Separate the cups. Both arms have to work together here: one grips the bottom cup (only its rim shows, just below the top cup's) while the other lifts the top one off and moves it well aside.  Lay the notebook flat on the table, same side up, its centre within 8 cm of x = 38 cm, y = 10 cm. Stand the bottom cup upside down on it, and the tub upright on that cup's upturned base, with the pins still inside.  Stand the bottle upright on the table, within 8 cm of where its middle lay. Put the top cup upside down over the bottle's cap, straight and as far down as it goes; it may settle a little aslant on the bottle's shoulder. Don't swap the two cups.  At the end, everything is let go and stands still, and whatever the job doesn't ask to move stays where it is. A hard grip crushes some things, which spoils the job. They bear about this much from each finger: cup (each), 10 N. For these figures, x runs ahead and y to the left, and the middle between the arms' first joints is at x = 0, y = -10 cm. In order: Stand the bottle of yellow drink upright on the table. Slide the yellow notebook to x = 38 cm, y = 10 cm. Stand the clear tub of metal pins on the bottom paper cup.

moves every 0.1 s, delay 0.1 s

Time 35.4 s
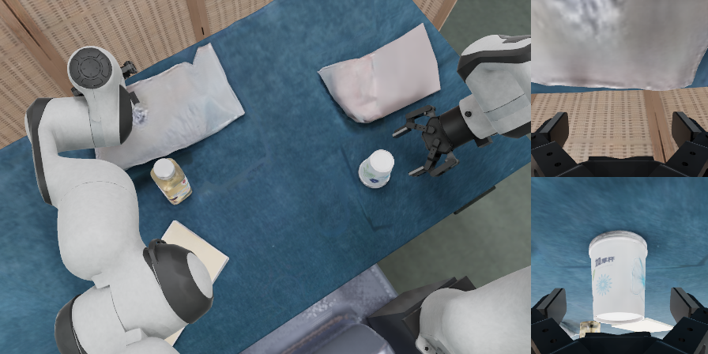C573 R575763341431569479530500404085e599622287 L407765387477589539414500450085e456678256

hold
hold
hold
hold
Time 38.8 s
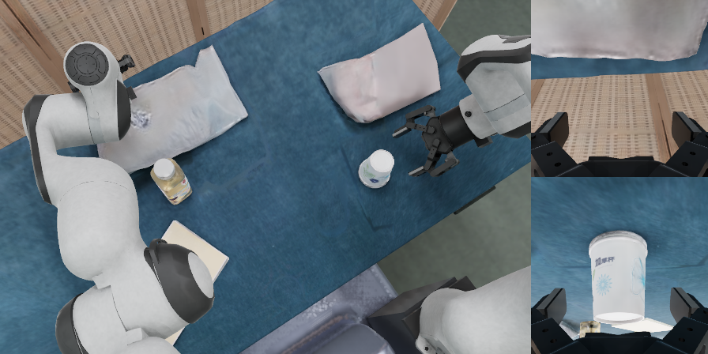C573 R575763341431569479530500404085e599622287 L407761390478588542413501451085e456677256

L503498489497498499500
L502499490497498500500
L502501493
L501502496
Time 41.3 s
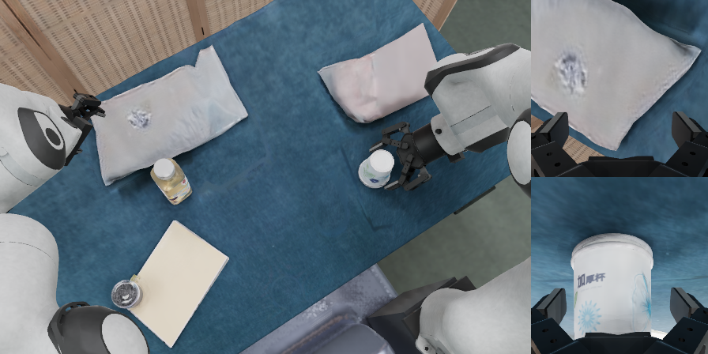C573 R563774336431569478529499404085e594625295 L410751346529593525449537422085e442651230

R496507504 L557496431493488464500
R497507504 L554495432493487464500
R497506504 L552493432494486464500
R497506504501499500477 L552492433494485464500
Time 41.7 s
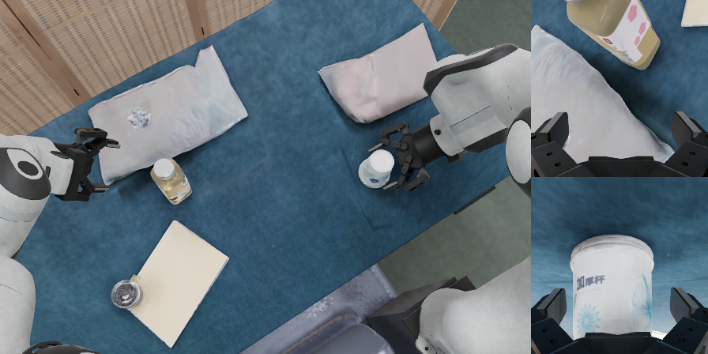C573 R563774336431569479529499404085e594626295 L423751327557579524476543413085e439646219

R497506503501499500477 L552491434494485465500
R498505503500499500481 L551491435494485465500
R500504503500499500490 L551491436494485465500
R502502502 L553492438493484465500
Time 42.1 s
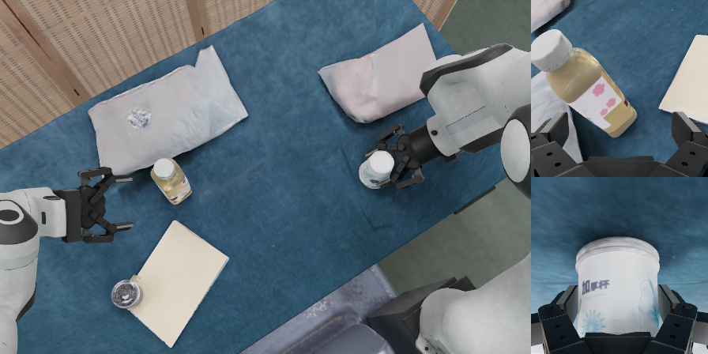C573 R562775337431569479529500404063e593626296 L434751310576559528503540408085e437643210

R502502500 L555492441493484465500
R502494499 L563496448493484465500
R502486499 L570500454493483465500
R494474494 L576505461493483466500
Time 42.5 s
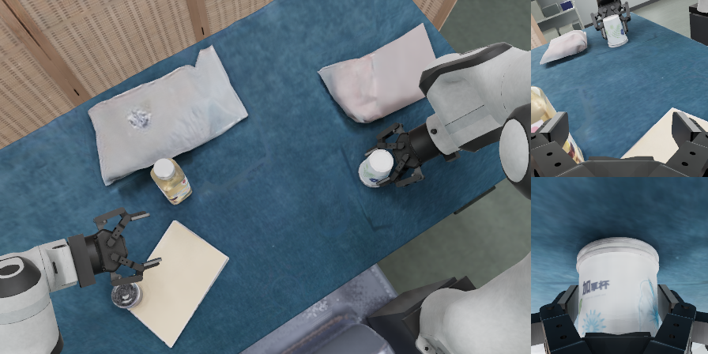C573 R562775338431569479530500404062e593626295 L451752291588529538532524408085e434642200

R485462488499498500500 L578508465494483467500
R467457474499497500500 L568508473496485471500
R452456460498495500500 L556507479498487476500
R442459449498495500500 L534504490500490485500
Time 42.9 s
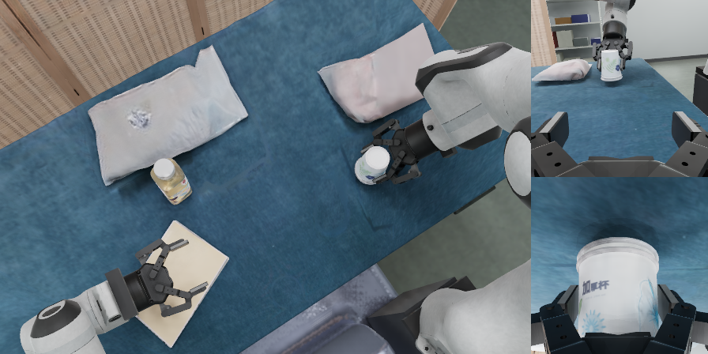C573 R555768336432569477533501406062e592623289 L472755281588507548548502412085e432644196

R439463446498495499500 L517501498502492492500
R441467447499496498500 L505499503503494497500
R443469449500496498500 L501499505503495499500
R445469450500497498500 L500499504503496500500
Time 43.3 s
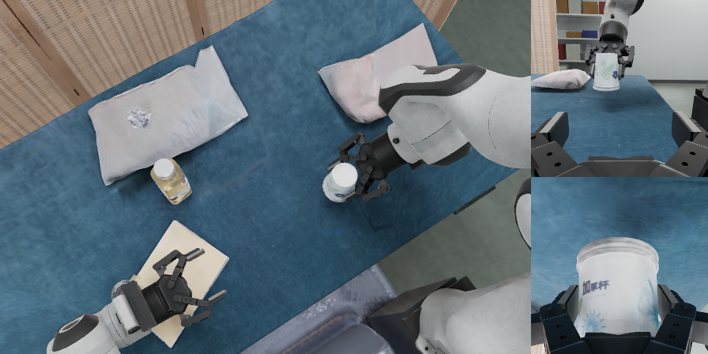C573 R534760322433568471540500409062e590619277 L476755279586502550550498414085e430647195

R447470452500497498500 L501499504503496500500
R448470453500497498500 L501499503503497500500
R449471454500497498500 L502500502502498500500
R449472454500497498500 L502500501
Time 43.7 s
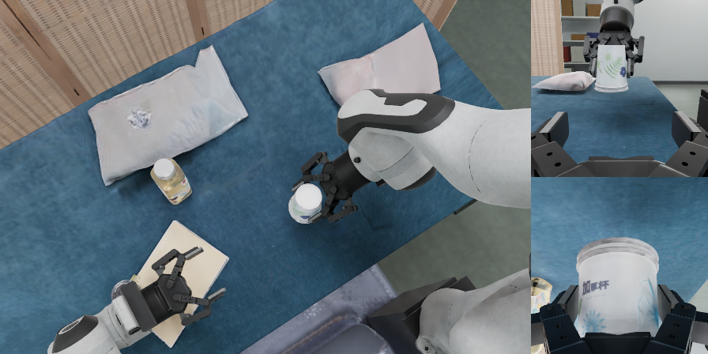C573 R518754310435568467546500411062e589617269 L475755280585501552552499415085e430647195

R449472455500496498500 L502500501
R448473457500496498500
R446473461501497498500
R453476468501498499500
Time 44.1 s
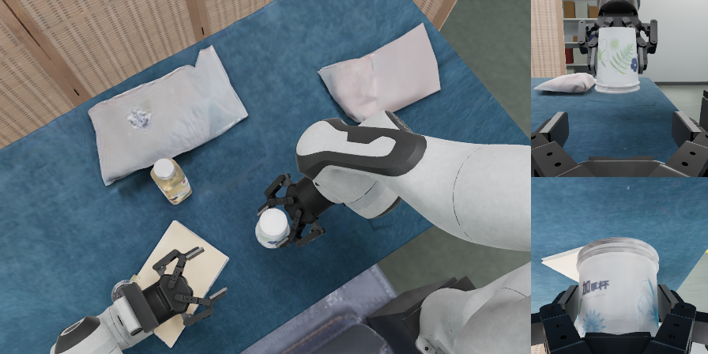C573 R498747295438569462552500415062e588616261 L476755280585500553553500415085e429647194

R460479474500499499500
R477485485 L510500506
R490490495 L520500513
R499494501500502498500 L533500520
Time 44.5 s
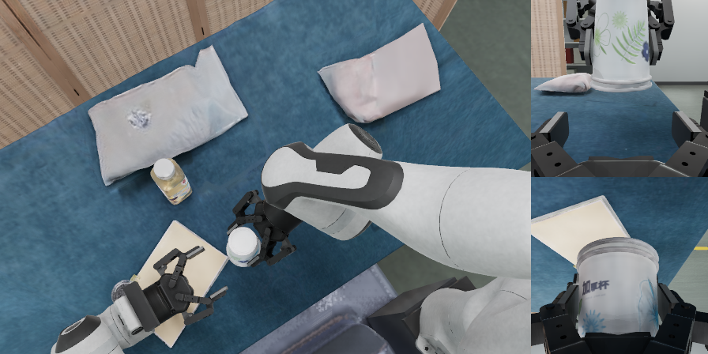C573 R488743287439568460555501417062e587616259 L477755282584500554554500416085e429647195

R503496503500503498500 L542501524
R503497503500503498500 L544502524
R503496502499502498500 L542503523
R502496501 L528503515
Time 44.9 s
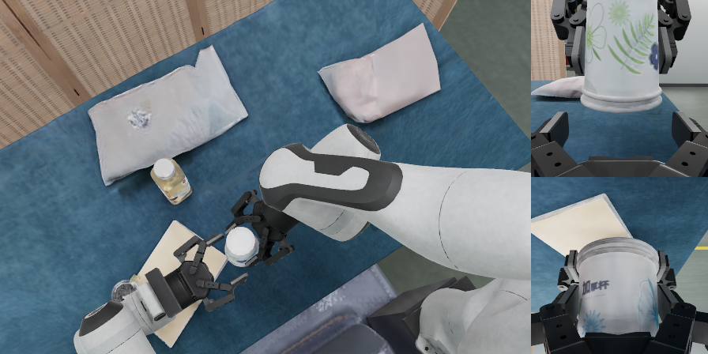C573 R488743288439569461554500416062e586616259 L487754288584500554554500416085e429648199

R502496501 L515504508
R503496501 L504504503
R503497501 L499503500
R503498500 L499503500
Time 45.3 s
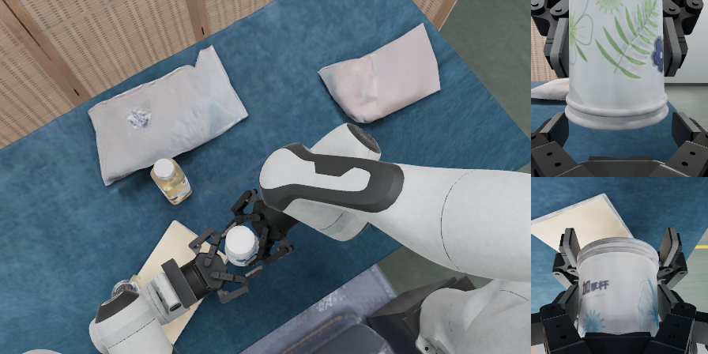C573 R488742288439569461553499415062e587616258 L493754291585500553553500415085e429649202

R502500499 L499503500
R502501498 L499503500
R502501498 L499502500
R502501498
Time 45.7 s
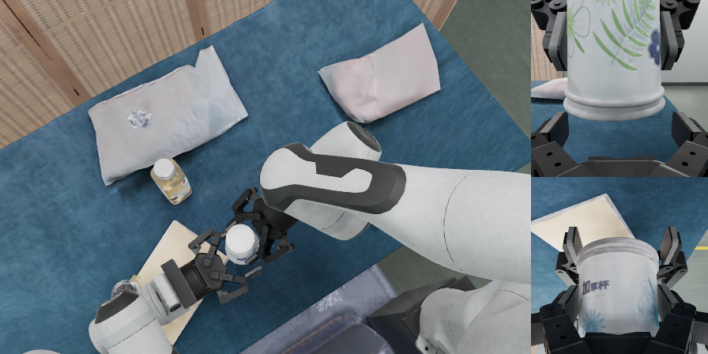C573 R488742288439569462553500415062e587615258 L493755291585500553553500415085e429649202

R502501498
R501501498
hold
hold
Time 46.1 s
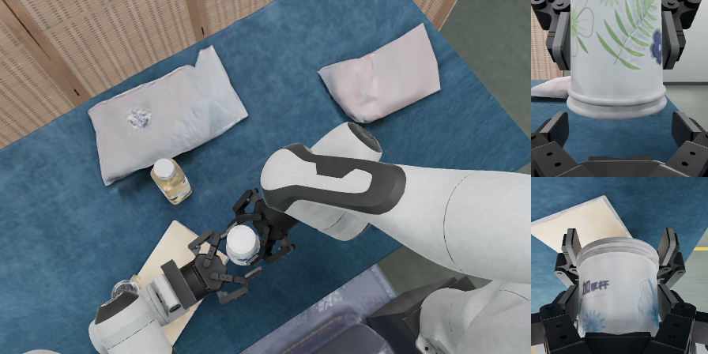C573 R488742288440570461553499415062e587615258 L493755291585500553553500415085e429649202

hold
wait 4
L500495500
L500490500
L500489499
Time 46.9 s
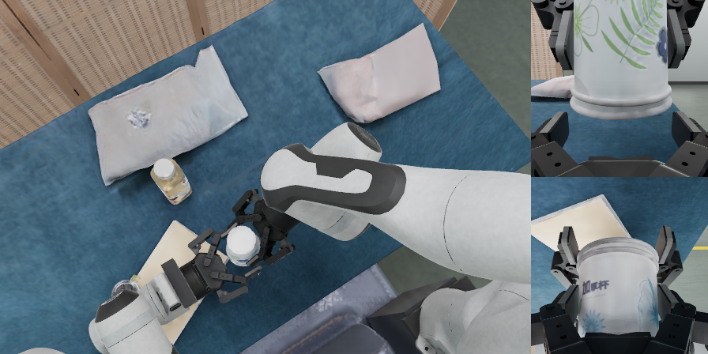C573 R488742288440569461554499416062e587615258 L493755291585500553553500415085e430649203

L500488499
L500488498
L500487498
L499488497
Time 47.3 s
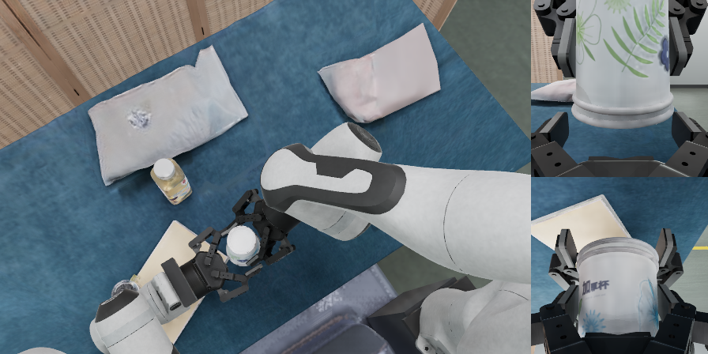C573 R488742288440569461554499416062e587615258 L493754292585499553553500415085e430649203

L499490496
L499492495
L499492495
L500493495
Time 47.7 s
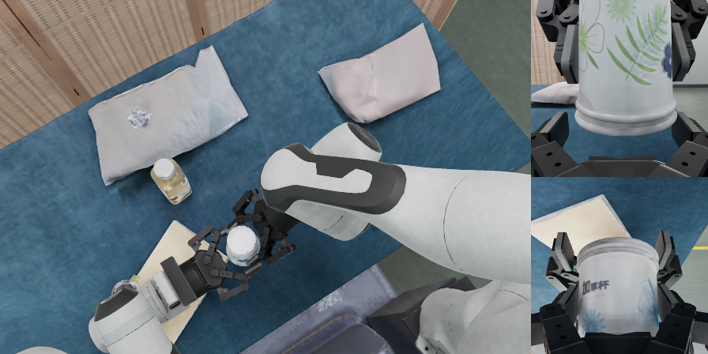C573 R488742288440569461554499416062e587615258 L493753292585499553553501415085e430648203

L500493495
L500493495
L500495496
L500497497
hold
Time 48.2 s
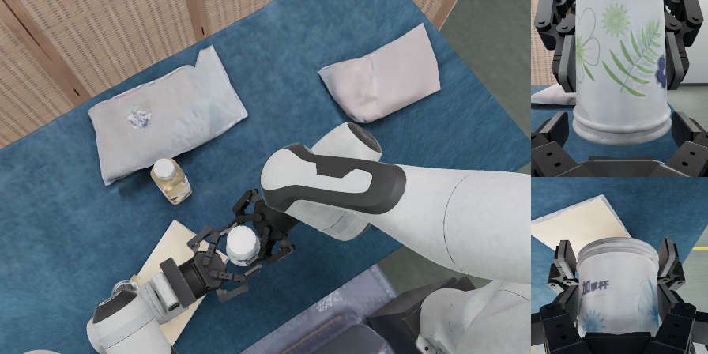C573 R488742288440569461554499416062e587615258 L493751291585500553553501415085e432646202

hold
hold
hold
hold
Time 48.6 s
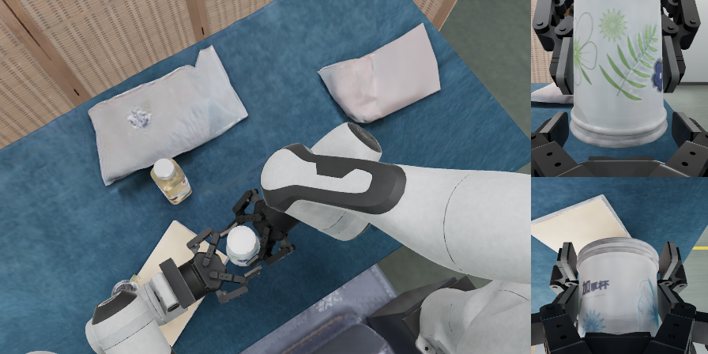C573 R488742288439569461554499416062e587615258 L493751290585501553553500415085e433645201

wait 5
L500501501501499499478
L500501501501499499478
L500501501501500499482
L500501501501500500492
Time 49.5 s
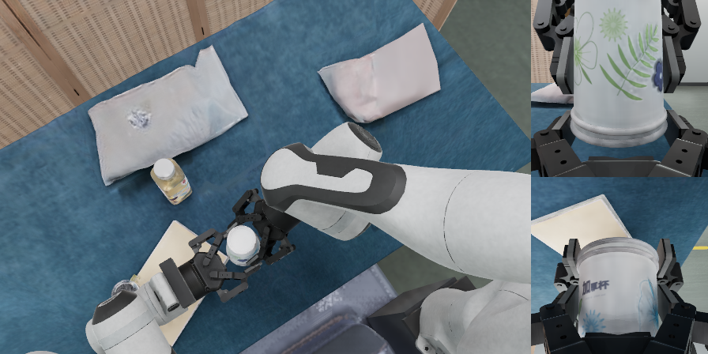C573 R488742288439569461554499416062e587615258 L493751291585500553553500415067e433645201

hold
hold
hold
hold
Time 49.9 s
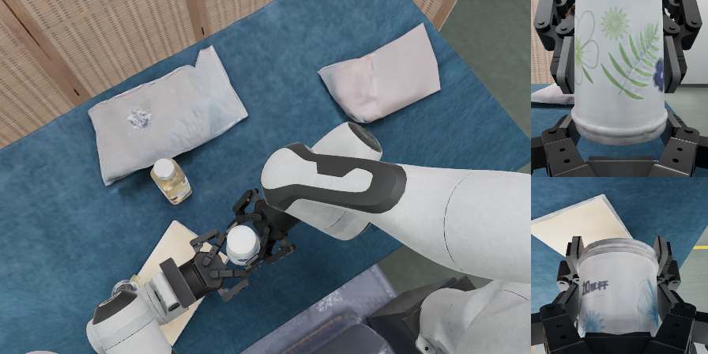C573 R488742288439569461554499416062e587615258 L493751291585500553553500415063e432645201

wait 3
R501496500
R502493499
R503487499
R504483499
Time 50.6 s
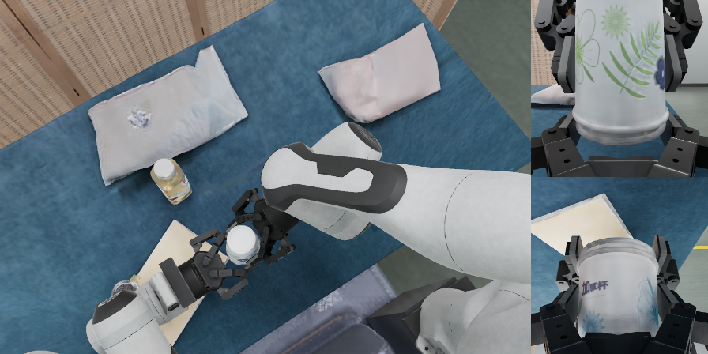C573 R488741288439569461554500416062e588615258 L493751291584500554554500416063e432645201

R504469499
R505457498 L501501499
R504445500 L502501499
R503437502 L501501499
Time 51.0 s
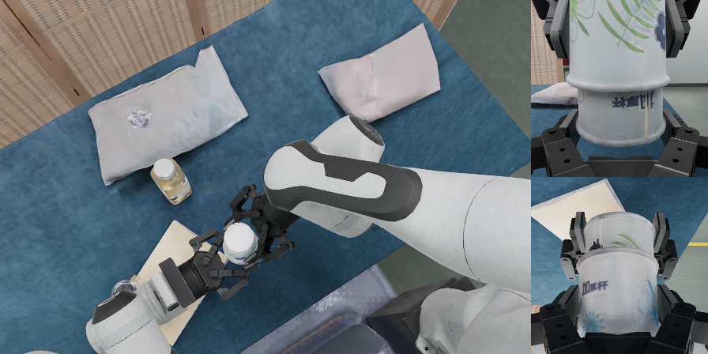C573 R487732288438568460555500416062e593615253 L493751291584500553554500416063e432645201

R487451518
R471468534500502498500
R456492548499502497500
R445510557498501496500
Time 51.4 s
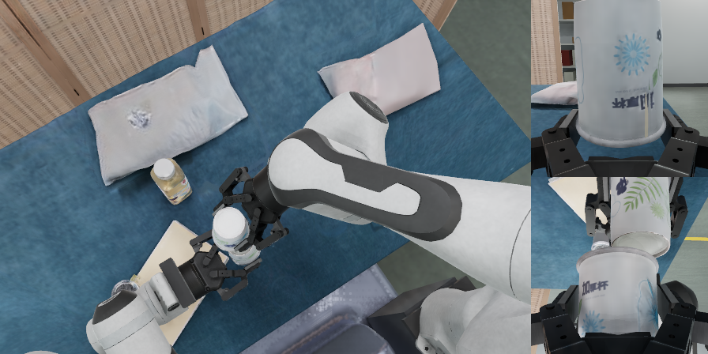C573 R481717294437568463554504416062e595615251 L493751291585500553553501415063e432645201

R437523563497501495500
R432530567497501495500
R431532567498501496500
R430531566499501496500
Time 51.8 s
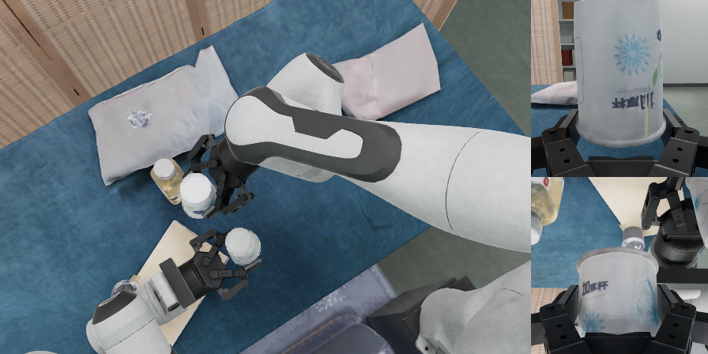C573 R465720310438568461554501416062e581618267 L493751291585500553553500415063e432645201

R439526558499502497500
R446521550500502497500
R463515534500502497500
R477509521500502497500
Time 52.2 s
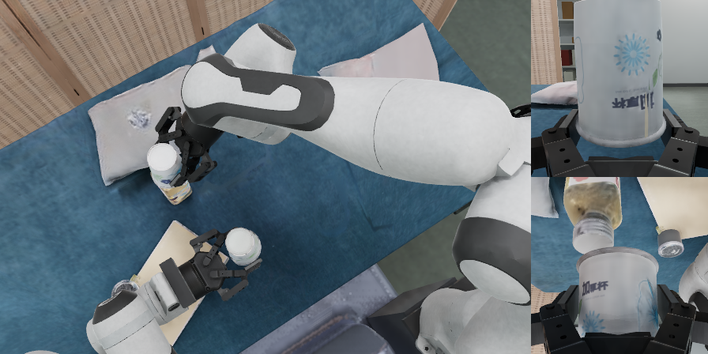C573 R451726324438568460555500416062e569625281 L493751291585500553553500415063e432645202

R487505511500502497500
R494503505500502497500
R496502503501502497500
R497503502501502497500
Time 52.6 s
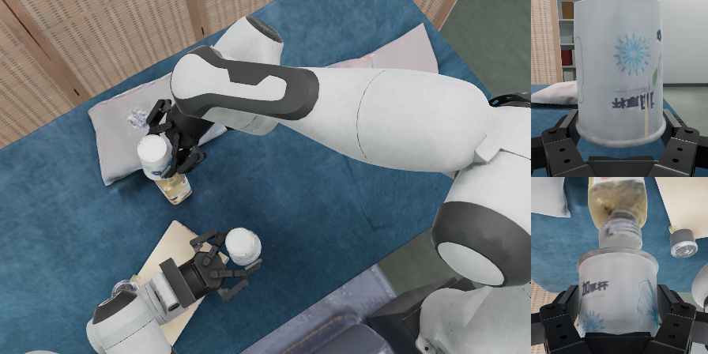C573 R448727327438567460554500416062e567628285 L493751291585500553553500415063e432645202

R497503502501501497500
R497503502
R498503502
R499503502
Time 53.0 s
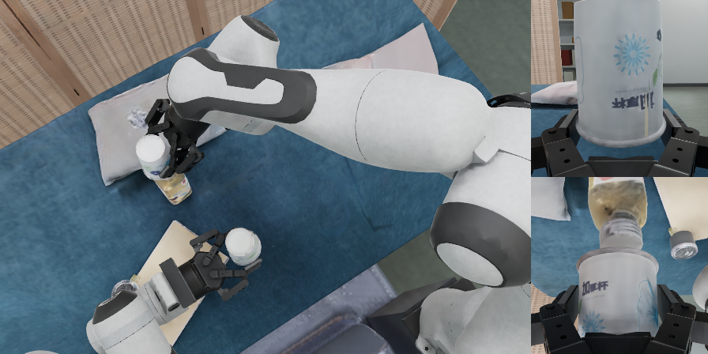C573 R448727327439569461554499416062e566628285 L493751291585500553553500415063e432645202

R500502501
hold
hold
hold
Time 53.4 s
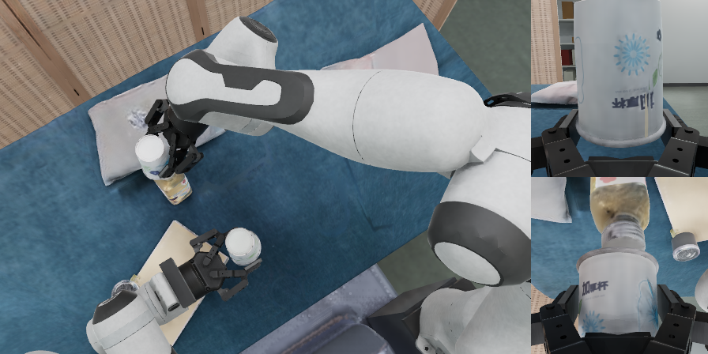C573 R448728327439570461553499415062e565629285 L493751291585500553553500415063e432645202

hold
R503508499
R505516498
R505526497
R504533497
R503535496
R502533496
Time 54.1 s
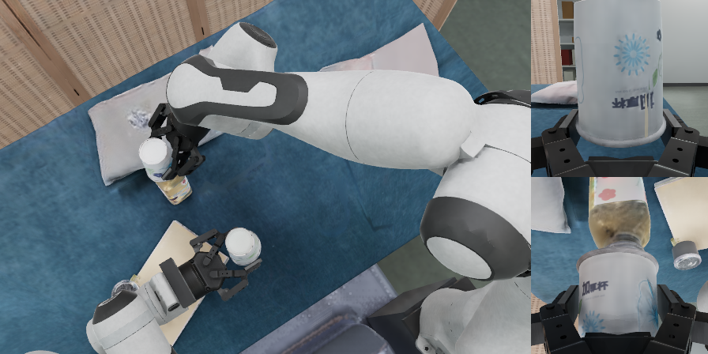C573 R448734327441571461553498415062e564630287 L493751291585500553553500415063e432645202

R501526496
R501519496
R500510497500500503500
R500504497500500503500
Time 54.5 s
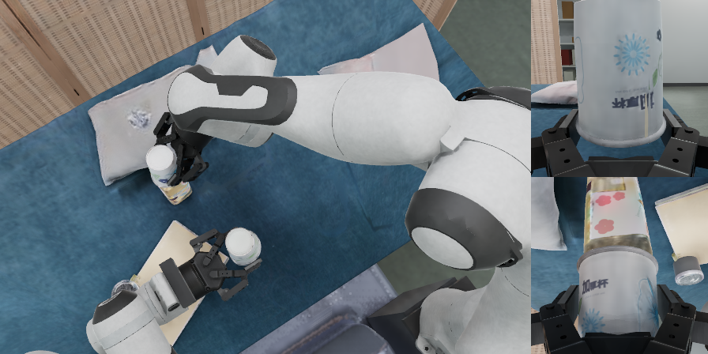C573 R449743327441571461553498415062e561633289 L493751291585500553553500415063e432645202

R500501497500500503523
R500501497500500503523
R500501497500500503519
R501501497500500502511
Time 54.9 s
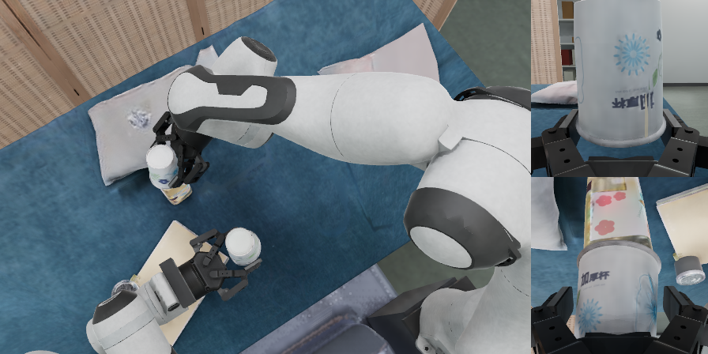C573 R448743327440570461553498415083e561633290 L493751291585500553553500415063e432645202

R502501498
R502500498
R502499499
R502498500
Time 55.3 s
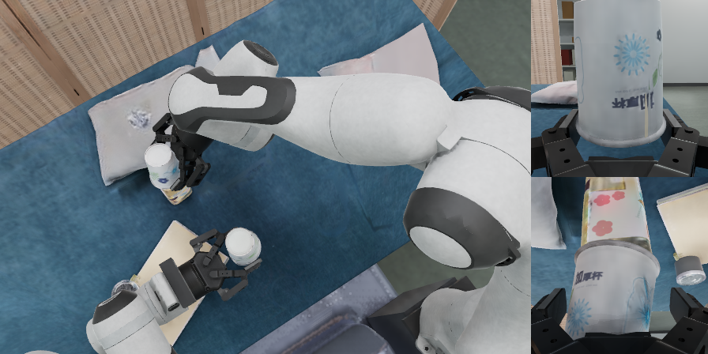C573 R448744326439569461553499415085e561633290 L493751291585500553553500415063e432645202

R502498501
R502498501
R501498500
R501498499
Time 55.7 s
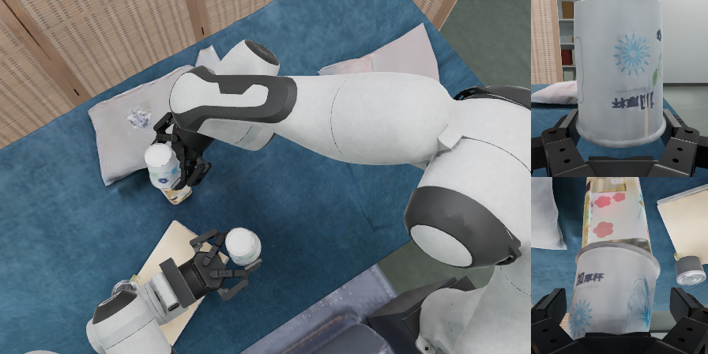C573 R449744327439569461553499415085e562633290 L493751291585500553553500415063e432645202

R507491502
R514483507
R524472514
R534462518
R545457516
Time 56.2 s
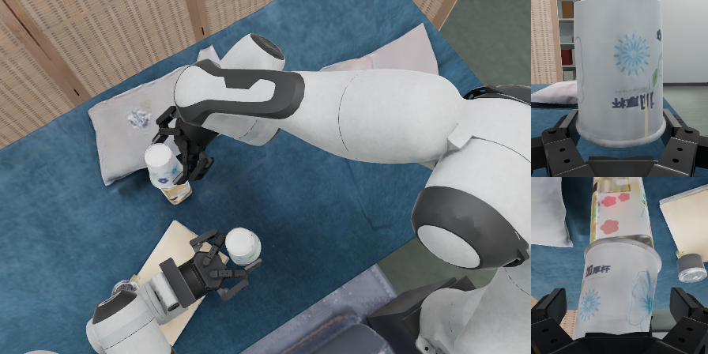C573 R452738331438569463552500414085e565630288 L493751291585500553553501415063e432645202

R552455513
R560468488
R564481464499498497500
R567494443499498497500
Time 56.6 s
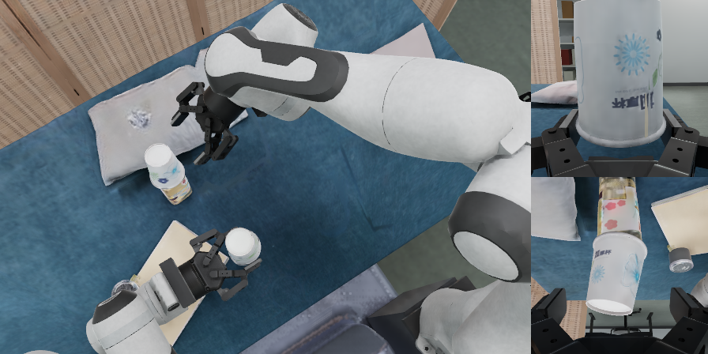C573 R464728334437568463552501414085e573625283 L493751291585500553553501415063e432645202

R567500432
R567501429
R567500430
R563499432
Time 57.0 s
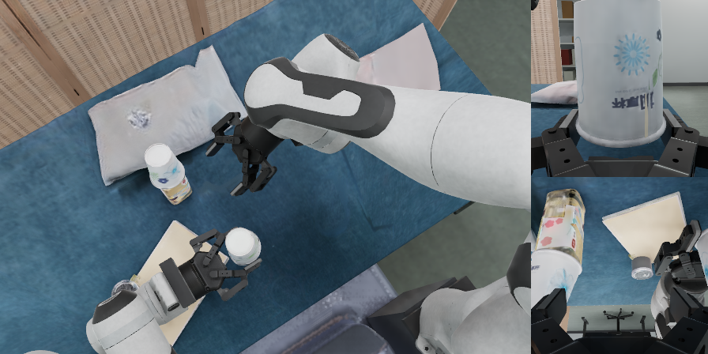C573 R484730315439570461553499415085e585617267 L493751291585500553553501415063e432645202

R559498434
R539504442
R520510449
R497517460
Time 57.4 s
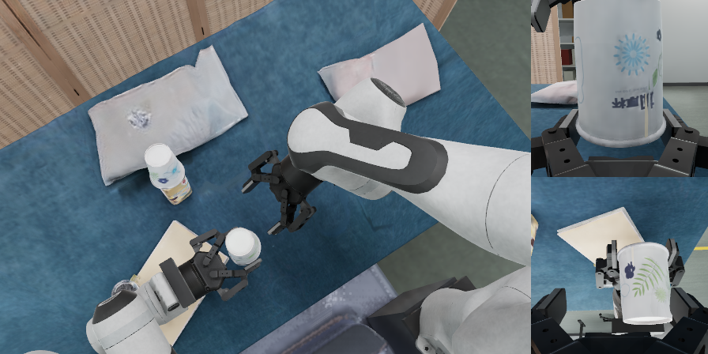C573 R498733298439570461552499415085e593615254 L493751291585500553553501415063e432645202

R482524470
R474526478
R470528483
R473524488
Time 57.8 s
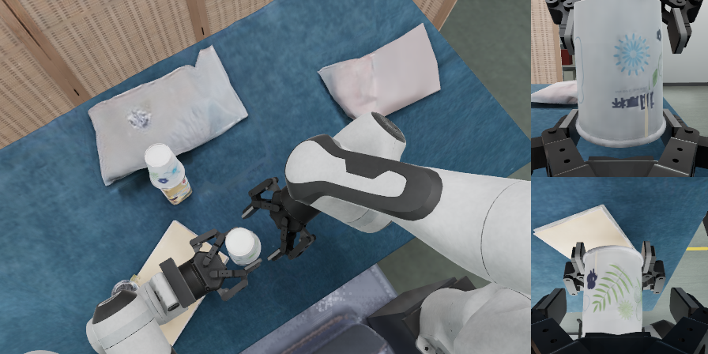C573 R495739290439570462552500415085e593615253 L493751291585500553553501415063e432645202

R474519493
R478511498
R481505501
R484501502
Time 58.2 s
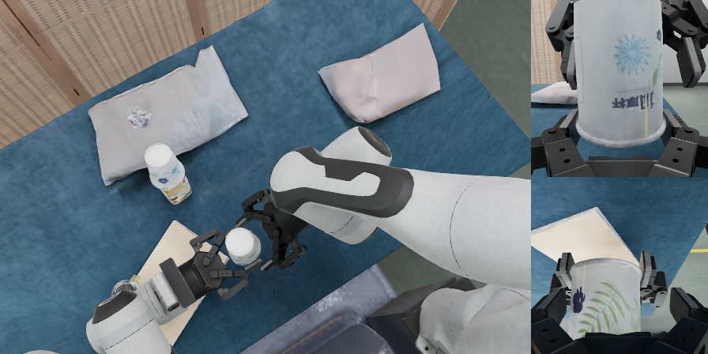C573 R493744287440570462553499415085e588615257 L493751291585500553553501415063e432645202

R485499501
R488499501
R493500500
R497501501
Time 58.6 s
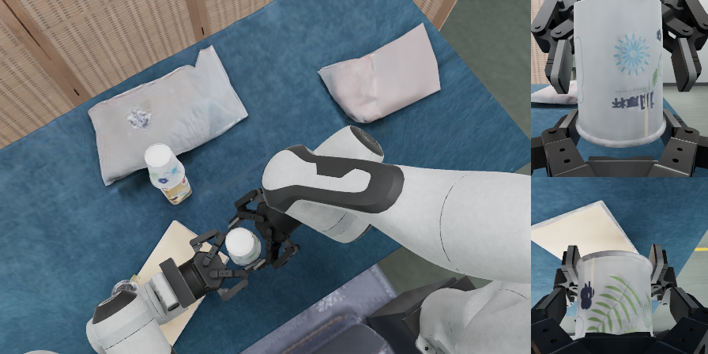C573 R489744288439569461553499415085e586616259 L493751291585500553553501415063e432645202

hold
hold
hold
R501498499
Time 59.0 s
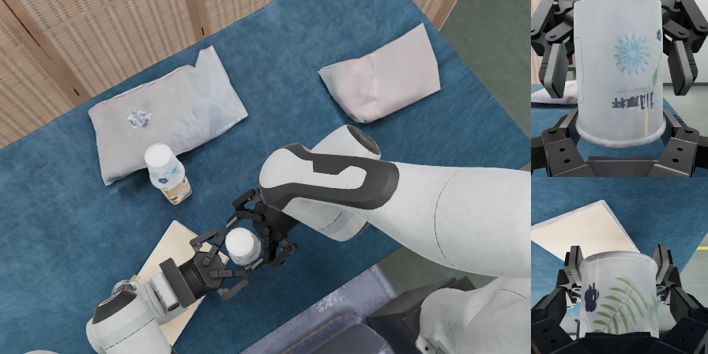C573 R488745288439569461553499415085e586616260 L493751291585500553553501415063e432645202

R501498499
R501498499
R501498499
R501498499
R501498499
R501498499501500501475
R501498499501500501475
R502499499501500501479
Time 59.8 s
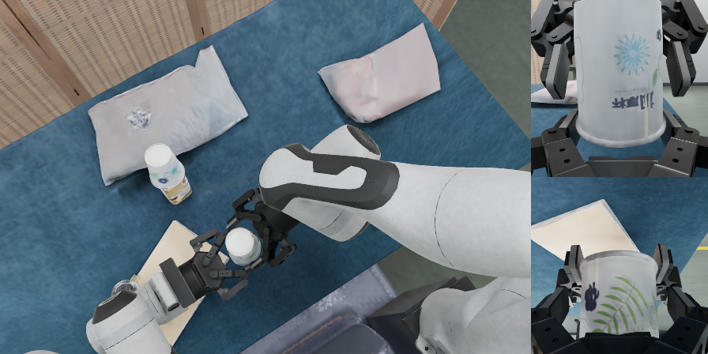C573 R488744288439569461553499415072e586616260 L493751291585500553553501415063e432645202

R502500499501500500488
R503501499
R502501500
R502501500
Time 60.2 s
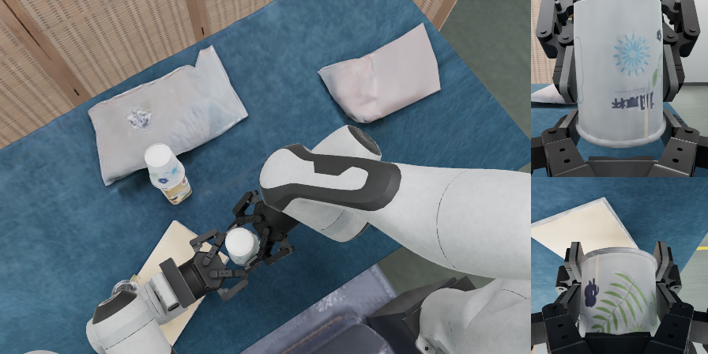C573 R488744288439569462553500415060e586616259 L493751291585500553553500415063e432645202

hold
hold
hold
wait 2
L500499500500500500522
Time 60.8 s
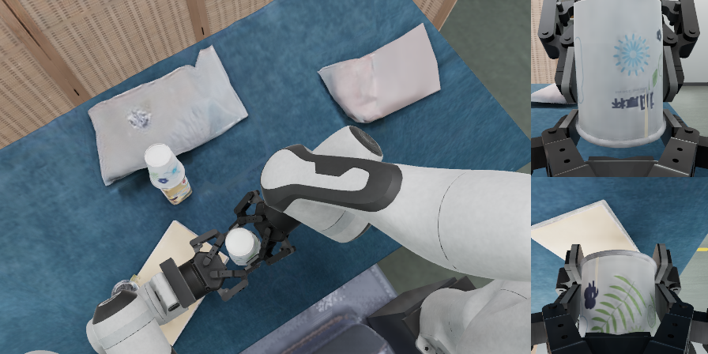C573 R489744288439569462553500415060e586616259 L493751291585500553553500415063e432645202

L500499500500500500522
L500499500500500500518
L500499500500500500509
hold
